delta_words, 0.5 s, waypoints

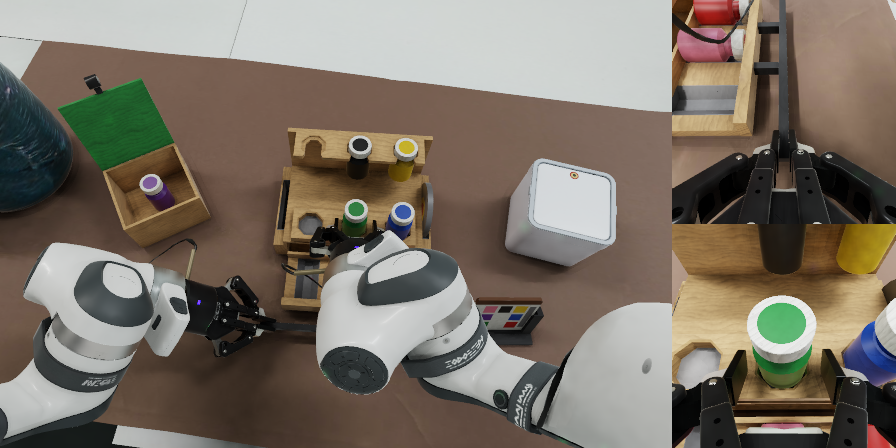R 43 676 314, 5 63 77, 100 0 -7, 62. L -106 738 156, 74 67 -5, -7 0 -100, 11. Camera 777, 1 91 42, 100 -1 0

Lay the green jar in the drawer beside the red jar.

R left 1 near 1 tipaway 0 close 60 L right 0 tipaway 0 close 11
